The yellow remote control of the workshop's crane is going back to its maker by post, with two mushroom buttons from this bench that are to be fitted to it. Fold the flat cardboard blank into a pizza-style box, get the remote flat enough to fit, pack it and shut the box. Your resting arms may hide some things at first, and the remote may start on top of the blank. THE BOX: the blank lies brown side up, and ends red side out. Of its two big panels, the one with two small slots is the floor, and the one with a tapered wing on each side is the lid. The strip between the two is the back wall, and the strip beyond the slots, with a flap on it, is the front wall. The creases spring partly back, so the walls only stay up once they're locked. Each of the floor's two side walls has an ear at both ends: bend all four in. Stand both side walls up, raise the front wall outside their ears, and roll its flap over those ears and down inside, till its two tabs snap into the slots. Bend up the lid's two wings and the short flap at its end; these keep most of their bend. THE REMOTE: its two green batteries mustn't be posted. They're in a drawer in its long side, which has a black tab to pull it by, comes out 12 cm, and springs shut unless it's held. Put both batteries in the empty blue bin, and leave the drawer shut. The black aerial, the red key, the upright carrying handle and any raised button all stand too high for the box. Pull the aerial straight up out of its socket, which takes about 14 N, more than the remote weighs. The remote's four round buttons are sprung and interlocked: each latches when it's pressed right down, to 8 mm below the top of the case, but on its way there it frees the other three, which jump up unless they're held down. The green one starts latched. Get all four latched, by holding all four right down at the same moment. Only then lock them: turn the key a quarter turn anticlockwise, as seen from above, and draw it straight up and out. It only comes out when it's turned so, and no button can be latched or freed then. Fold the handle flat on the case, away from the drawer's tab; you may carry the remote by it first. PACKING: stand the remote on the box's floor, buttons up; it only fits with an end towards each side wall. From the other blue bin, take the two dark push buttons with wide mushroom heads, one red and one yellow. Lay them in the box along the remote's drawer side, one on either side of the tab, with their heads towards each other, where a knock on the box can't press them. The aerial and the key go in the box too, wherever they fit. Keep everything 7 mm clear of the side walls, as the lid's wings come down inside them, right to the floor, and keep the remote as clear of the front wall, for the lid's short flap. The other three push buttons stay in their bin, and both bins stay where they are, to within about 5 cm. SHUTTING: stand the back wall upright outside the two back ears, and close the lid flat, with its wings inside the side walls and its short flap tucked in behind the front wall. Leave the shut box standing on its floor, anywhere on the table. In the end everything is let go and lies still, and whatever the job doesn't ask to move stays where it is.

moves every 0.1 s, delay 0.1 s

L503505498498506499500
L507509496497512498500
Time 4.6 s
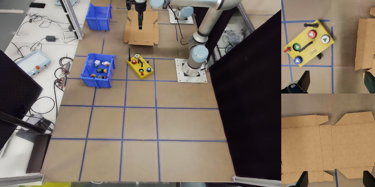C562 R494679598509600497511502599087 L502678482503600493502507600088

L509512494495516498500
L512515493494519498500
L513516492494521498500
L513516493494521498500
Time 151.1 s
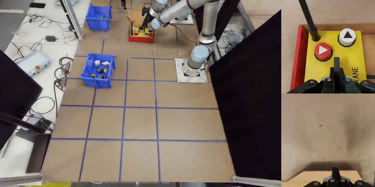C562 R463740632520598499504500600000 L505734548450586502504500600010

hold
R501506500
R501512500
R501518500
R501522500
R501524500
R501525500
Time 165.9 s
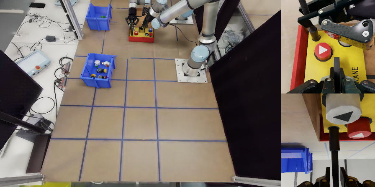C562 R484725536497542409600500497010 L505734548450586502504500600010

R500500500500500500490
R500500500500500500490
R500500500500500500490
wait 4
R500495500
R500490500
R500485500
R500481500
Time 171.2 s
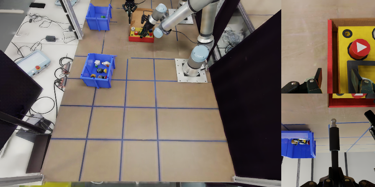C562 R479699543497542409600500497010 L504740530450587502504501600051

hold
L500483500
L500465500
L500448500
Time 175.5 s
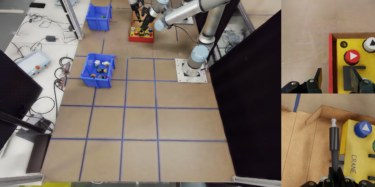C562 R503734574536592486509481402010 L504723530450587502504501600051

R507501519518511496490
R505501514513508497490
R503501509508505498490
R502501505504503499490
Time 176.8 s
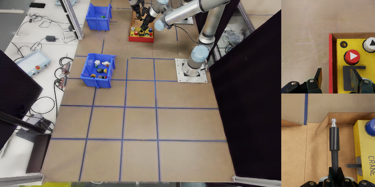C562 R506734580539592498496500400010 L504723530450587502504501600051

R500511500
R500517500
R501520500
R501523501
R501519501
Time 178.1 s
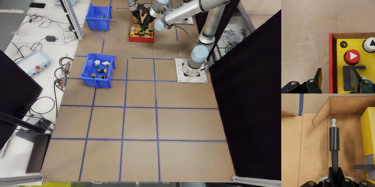C562 R506748581539592498496500400010 L504723530450587502504500600051

R500513500
R500512500
R500509500
R500506500
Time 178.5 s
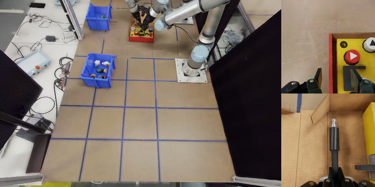C562 R506752581539592498496500400010 L504723530450587502504500600051

R500503500
hold
R500500500500501500514
R500500500500501500509
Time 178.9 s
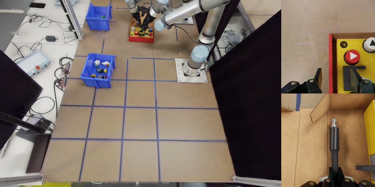C562 R506753581539592498496500400010 L504723530450587502504500600051

R500499500500501500509
R500499500500500500509
R500499500500500500506
hold
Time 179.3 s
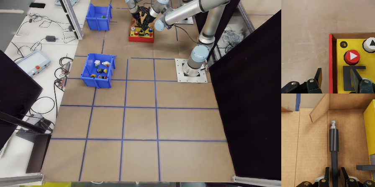C562 R506753581539592498496500400020 L504723530450587502504500600051

hold
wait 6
R499478500
R499455500
R504439506501500506516
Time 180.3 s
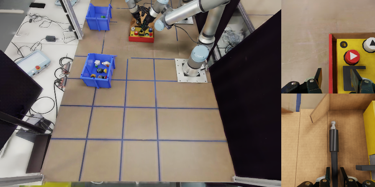C562 R506751581539592498496500400018 L504723530450587502504500600051

R508430511501500511516
R513427516501500516532
R516427520501500519532
R514445517501500515522
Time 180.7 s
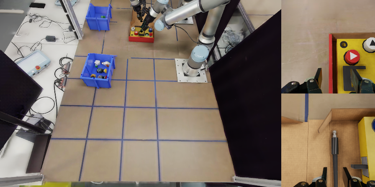C562 R507735583532595499496500400031 L504723530450587502504500600051

R510463512501500511516
R506480507500500506507
R503491504500500503500
R502496502
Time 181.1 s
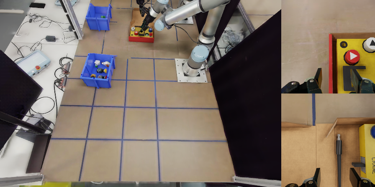C562 R510724586522598499496500400050 L504723530450587502504500600051

R501499501
hold
hold
hold
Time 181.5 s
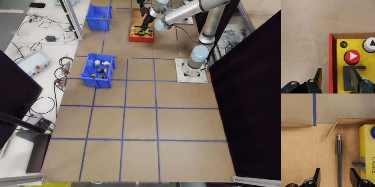C562 R510723586521598499496500400050 L504723530450587502504500600051

hold
L499501501501499498500
L495504505502498495500
L490509511503495491500
L484515518505492485500
L479520524506489479500
L476523528508486474500
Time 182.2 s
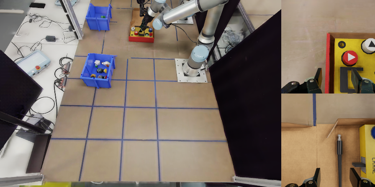C562 R510724586521598499496500400050 L502725533456590502501498600051

L475524530508483470500
L476522531509480467500
L478520530508477465500
L480516528508475464500
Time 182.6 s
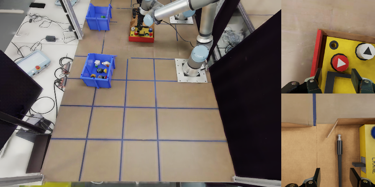C562 R510724586521598499496500400050 L496730540478597504486492599051

L483511525506475465500
L485507522505476467500
L488503519504478470500
L491500515503481475500
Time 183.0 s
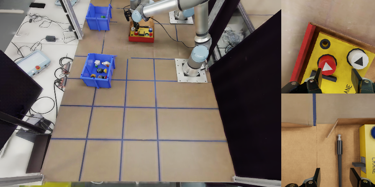C562 R510724586521598499496500400050 L491733546505600509465494593051

L494499511502485481500
L496499506501490488500
L498500503500494493500
L499501501500497496500
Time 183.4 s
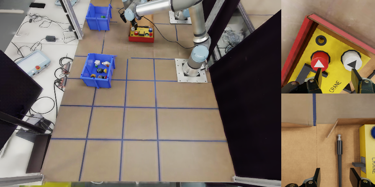C562 R510724586521598499496500400050 L490733549521597512452499588051

L499501501
hold
R501501498500501500500
R501503493501503501500
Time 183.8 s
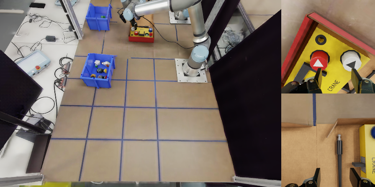C562 R510724586521598499496500400050 L489733550523596513450500587051

R503505484502507503500
R504509474504511504500
R507512464505515506500
R510515455505518507500
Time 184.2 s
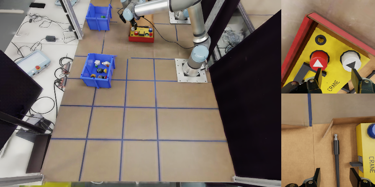C562 R510724583519598500491501400050 L489733550523596513450501587051

R513517448505521508500
R517519443504524509500
R520519440504525509500
R523519440503525509500
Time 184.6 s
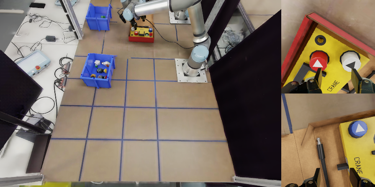C562 R514728569511599501472504404050 L489733550523596513450500587051

R525517441502525509500
R526516446501523509500
R524514452500521508500
R522511461499517506500
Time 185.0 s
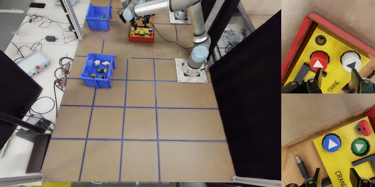C562 R519732557505600501455503411050 L489733550523596513450500587051

R517509471499513504500
R511506482499508503500
R507504489500505501500
R504503495
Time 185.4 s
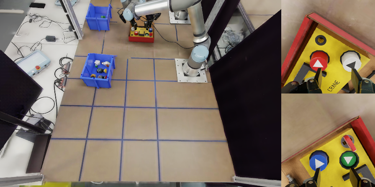C562 R523734549500600500445500417050 L489733550523596513450500587051

R502502498
R501502499
hold
hold
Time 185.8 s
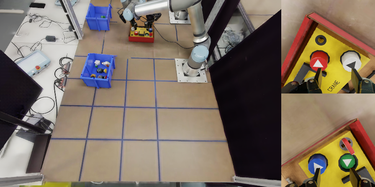C562 R524734548500600500443500418050 L489733550523596513450500587051

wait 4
R500504500 L500505499
R500509500 L501509499
R500513500 L501513499
R501516500 L501517499
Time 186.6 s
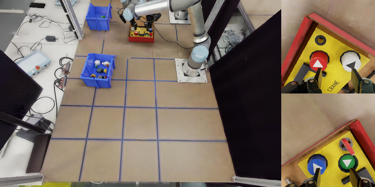C562 R524735548500600500443501418050 L489734550523597513450500587051

R502516500 L501518499
R502515500500499500500 L501517499
R502514500 L501516499
R502513500 L501514498
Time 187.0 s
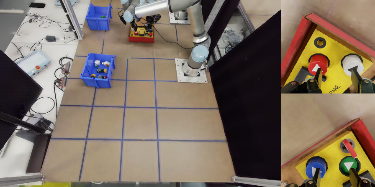C562 R524739548500600500443501418050 L489737550523597513450500587051

R501512500 L501513498500499500500
R501510501 L501512498
R501509501 L501511498
R501508501 L501510499
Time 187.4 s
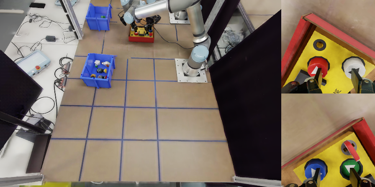C562 R524741548500600500444500417051 L490740549522597513450500587051

R501508501 L500510499
R501507500 L500509499
R501507500 L500509499
R501506500 L500508499
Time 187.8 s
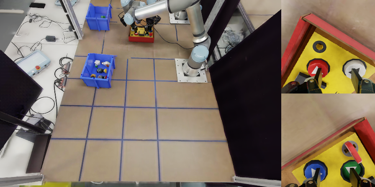C562 R524743548500600500444500417051 L490741549522597513450500586051

R501506500 L500508499
R501505501 L500507499
R501505501 L501507499
R501505501 L501507499
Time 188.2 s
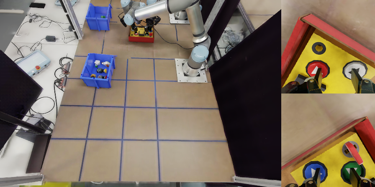C562 R524744548500600500444500417051 L489743550522597513450500586051

R501505501 L501507498
R501505501 L501507498
R501505500 L501507498
R501504500 L500506499
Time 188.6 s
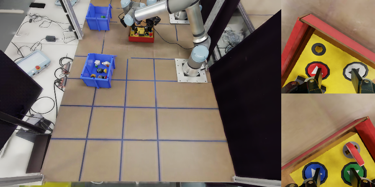C562 R524745548500600500444500417051 L490744549522597513450500586051

R501504500 L500506499
R501504501 L500506499
R501504501 L500506499
R501504501 L500505499
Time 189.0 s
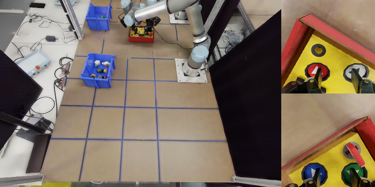C562 R524746548500600500444500417051 L490744549522597513450500586051

R501503501 L500505499
R501502501 L501504499
L501503498
L501503498
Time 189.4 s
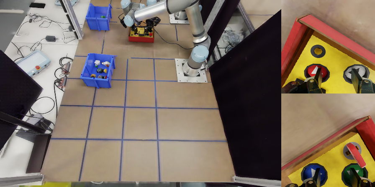C562 R524747548500600500444500417051 L490745550522597513450500586051

L500502499
hold
hold
hold
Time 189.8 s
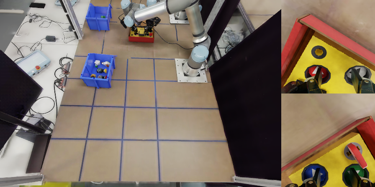C562 R524747548500600500444501417051 L490746549523597513449500586051

R500501500 L500500500
L500501500
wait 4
R500497499 L500497500
R500494499 L500494500
R500475499 L500472500
R500457499 L500451500
R499444499499500501475 L499432500500500501493
R499437499499500501475 L498420501500500501493
R499450499499500501475 L499435501500500501493
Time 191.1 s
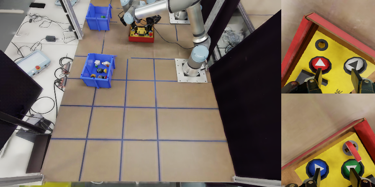C562 R524739548501600500444501417051 L490737549523596513449501586051

R499465499 L499453501
R499479500500500500485 L500471501
R499488500 L500484501
R499494500 L500490501
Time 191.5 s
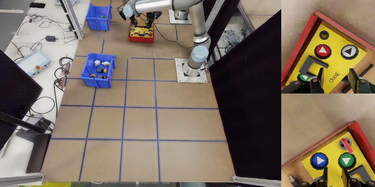C562 R524730548500600500444500417026 L490726549523596513449501586044

L500493502
L500495502
R500503500 L500497501
R500504500
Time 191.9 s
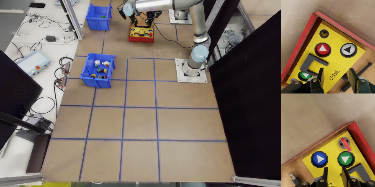C562 R524728548501600500444500417025 L490724549523597513449500586044

R500504500
R501504500
R501503500
hold
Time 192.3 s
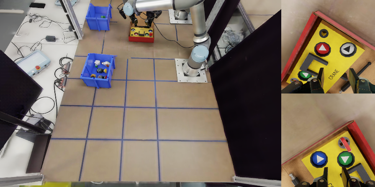C562 R524729548500600500444500417025 L490723549522597513449500586044

hold
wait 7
R501501495500493501500
R504504490500485501500
R504504489500484501500
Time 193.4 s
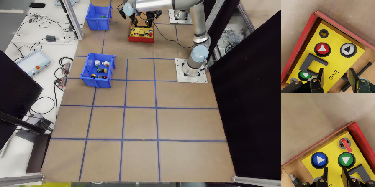C562 R524729548500600500446500416025 L490724549522597513449500586044

R505507486500480500500
R506508484500477500500
R505507487500480500500
R506508485500478500500
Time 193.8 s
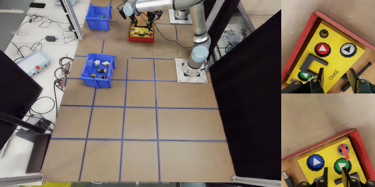C562 R525730545500600500459500409025 L490724549522597513449500586044

R507509484500476500500
R506508486500480500500
R506509485500478500500
R507509484500477500500
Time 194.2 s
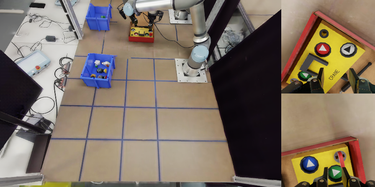C562 R527732541500600500476500403025 L490724549523597513449500586044

R505508486500480500500
R504510490500485500500
R502513494500491500500
R501516497500495500500
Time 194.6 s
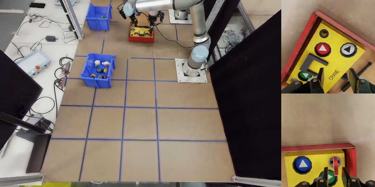C562 R528733538500600500492500400025 L490724549523597513449500586044

R501518499
R501520500
R501521500
R501516500
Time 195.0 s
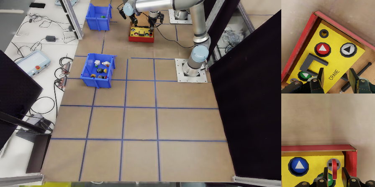C562 R528737537500600500495500400025 L490724549522597513449500586044

R501512500
R501508501
R501505501
R501503501500500499475
